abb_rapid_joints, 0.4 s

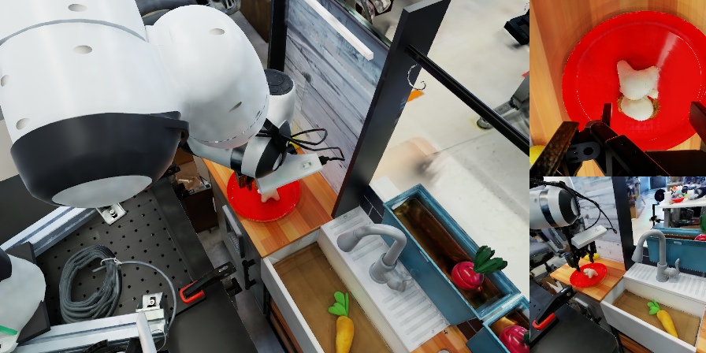R joints -28 53 28 -117 -51 158 -50, 535 83 175, 0 10 -99, -100 2 1, 73. Camera 295 -386 972, 26 50 -83, 89 -46 0
MoveAbsJ [-27.9,52.7,28.3,-117.3,-51.1,157.9,-49.5], vmax, fine, tool0;
g_MoveTo 73.3;

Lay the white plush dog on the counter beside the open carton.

MoveAbsJ [-24.8,59.6,25.5,-111.3,-53.7,159.6,-50.8], vmax, fine, tool0;
g_MoveTo 73.9;
